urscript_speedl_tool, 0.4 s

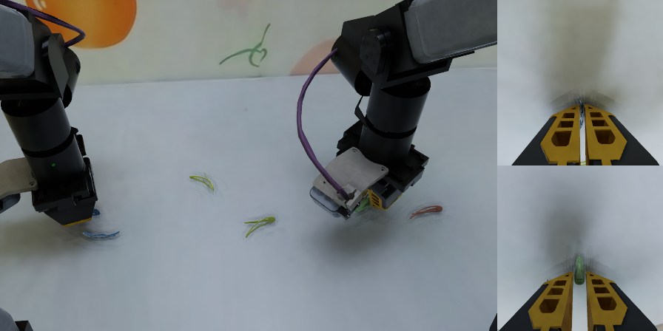R 161 506 387, 1 100 -2, -69 2 72, 13. L -221 518 365, 0 100 -5, -34 5 94, 2. Camera 530, 0 76 65, 100 0 0

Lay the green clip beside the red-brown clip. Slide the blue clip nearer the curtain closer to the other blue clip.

speedl(in_tool([-0.120, -0.047, -0.013, -0.01, 0.00, 0.66]), a=5) # right
rq_move(229) # right
speedl(in_tool([-0.012, -0.015, -0.023, 0.01, 0.00, 0.00]), a=5) # left
rq_move(255) # left
